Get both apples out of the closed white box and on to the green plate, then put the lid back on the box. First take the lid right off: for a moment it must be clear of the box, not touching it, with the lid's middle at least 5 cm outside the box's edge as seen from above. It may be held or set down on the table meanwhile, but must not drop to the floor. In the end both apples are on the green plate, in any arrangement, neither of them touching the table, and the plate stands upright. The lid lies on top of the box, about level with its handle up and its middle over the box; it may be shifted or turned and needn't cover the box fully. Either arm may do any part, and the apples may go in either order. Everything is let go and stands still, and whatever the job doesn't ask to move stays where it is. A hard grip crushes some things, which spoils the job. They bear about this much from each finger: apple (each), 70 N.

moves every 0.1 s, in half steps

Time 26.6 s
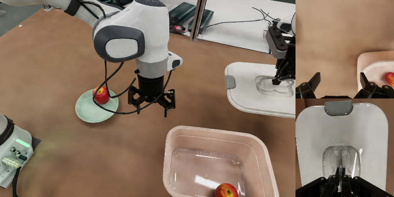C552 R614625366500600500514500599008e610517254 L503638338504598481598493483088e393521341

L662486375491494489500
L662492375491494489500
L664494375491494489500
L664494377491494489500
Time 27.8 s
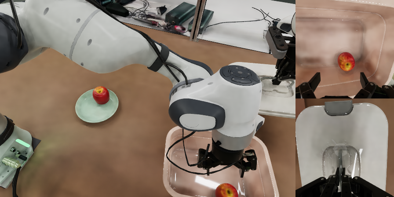C552 R614625366500600500514500599008e610517254 L558651291518596477597479489088e433556334

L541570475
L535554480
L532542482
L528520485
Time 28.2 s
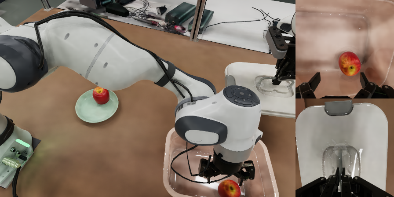C552 R614625366500600500514500599008e610517254 L560662289516596477598481489088e438565332

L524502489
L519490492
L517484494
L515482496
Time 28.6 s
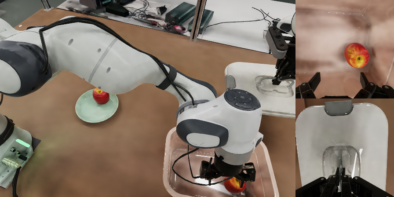C552 R614625366500600500514500599008e610517254 L561663288517596477597481489088e439568331

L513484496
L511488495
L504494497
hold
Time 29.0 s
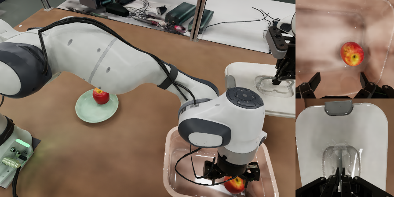C552 R614625366500600500514500599008e610517254 L564661288518595477597479490088e439568330

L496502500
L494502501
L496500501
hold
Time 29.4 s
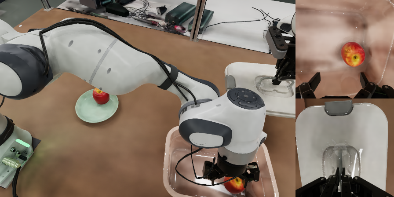C552 R614625366500600500514500599008e610517254 L563662288517596477597480490088e439569330

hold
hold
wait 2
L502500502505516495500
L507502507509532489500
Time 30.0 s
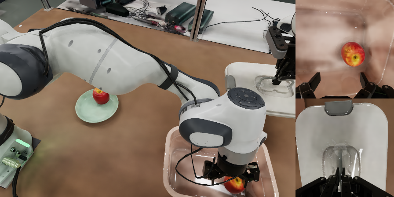C552 R614625366500600500514500599008e610517254 L563661288517596477597480489088e439569330

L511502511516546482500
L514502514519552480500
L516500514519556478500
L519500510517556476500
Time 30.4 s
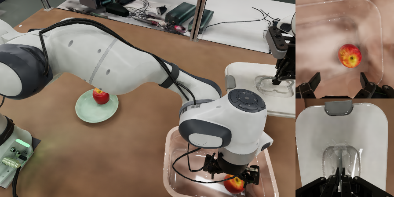C552 R614625366500600500514500599008e610517254 L564662290519596481590475463088e439569330

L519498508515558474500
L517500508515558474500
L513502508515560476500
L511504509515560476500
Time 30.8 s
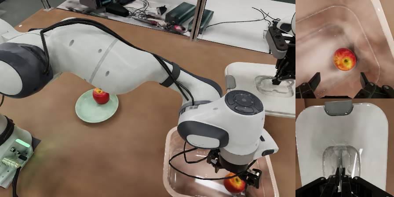C552 R614625366500600500514500599008e610517254 L568661292524596484573471438088e439569331

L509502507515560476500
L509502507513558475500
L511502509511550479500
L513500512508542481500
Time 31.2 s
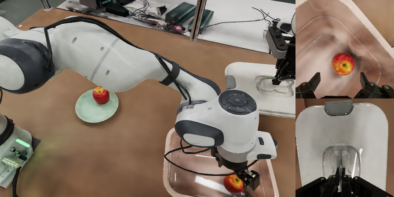C552 R614625366500600500514500599008e610517254 L570662295529595485553471420088e439568333

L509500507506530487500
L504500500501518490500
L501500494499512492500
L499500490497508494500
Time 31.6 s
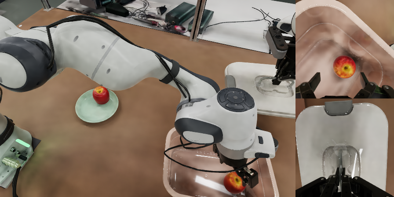C552 R614625366500600500514500599008e610517254 L571662297530594485546472416088e439569334

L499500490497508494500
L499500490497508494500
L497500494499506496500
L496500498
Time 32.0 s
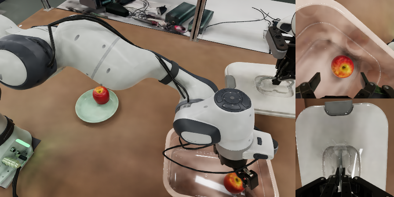C552 R614625366500600500514500599008e610517254 L571662295532593483543470415088e439569335

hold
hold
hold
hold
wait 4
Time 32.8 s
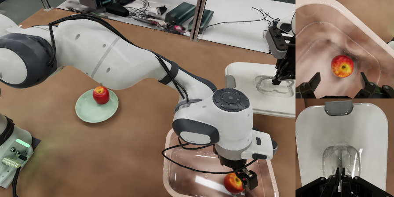C552 R614625366500600500514500599008e610517254 L571662295532593483542470414088e439568336

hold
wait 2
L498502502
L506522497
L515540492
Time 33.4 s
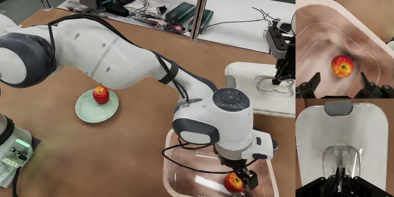C552 R614625366500600500514500599008e610517254 L571662295532593483542470414088e439569335

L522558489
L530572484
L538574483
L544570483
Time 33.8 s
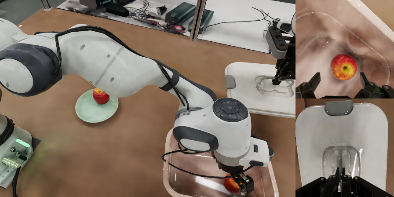C552 R614625366500600500514500599008e610517254 L571670294530594484542472414088e441573334

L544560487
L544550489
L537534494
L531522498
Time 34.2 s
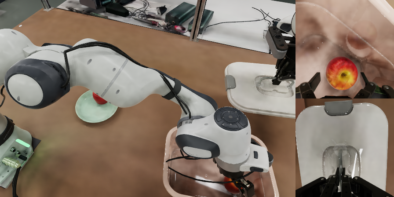C552 R614625366500600500514500599008e610517254 L574675292531594483542471414088e442580331

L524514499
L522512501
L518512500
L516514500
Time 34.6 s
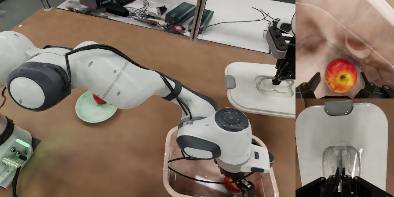C552 R614625366500600500514500599008e610517254 L574676292531594483542471414088e443582331

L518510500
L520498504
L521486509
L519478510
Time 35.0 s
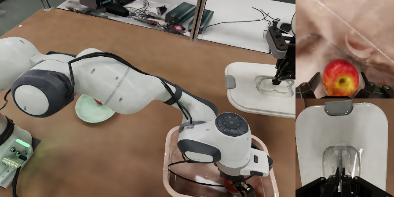C552 R614625366500600500514500599008e610517254 L576679291531594483542471414088e443585329

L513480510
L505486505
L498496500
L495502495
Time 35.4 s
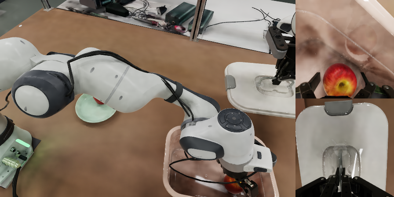C552 R614625366500600500514500599008e610517254 L577677293532593484542470414088e443586329

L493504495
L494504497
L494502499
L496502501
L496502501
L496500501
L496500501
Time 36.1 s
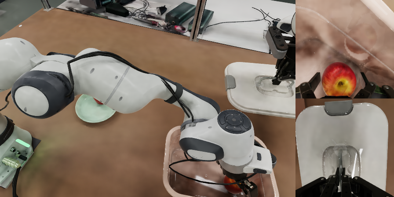C552 R614625366500600500514500599008e610517254 L577677292532593484542471414088e443586329

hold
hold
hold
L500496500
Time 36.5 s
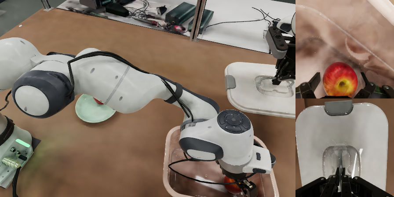C552 R614625366500600500514500599008e610517254 L577678292532593484542471414088e443586329

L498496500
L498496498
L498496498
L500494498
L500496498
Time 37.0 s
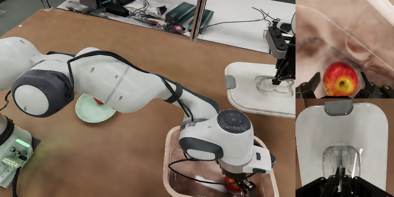C552 R614625366500600500514500599008e610517254 L577677292531594484542471414088e443585329

hold
hold
hold
hold
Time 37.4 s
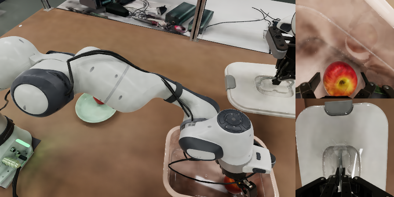C552 R614625366500600500514500599008e610517254 L576677292531594484542471414088e443585329

hold
hold
hold
L502500500498498500460
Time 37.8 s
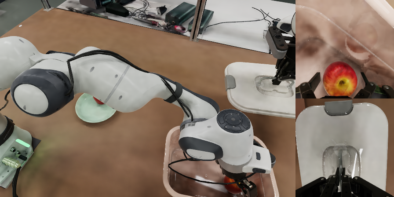C552 R614625366500600500514500599008e610517254 L577677292532593484542471414087e443585330

L500498500498500500460
L500500500498500500460
L500500498500500500460
L494486501500500500460
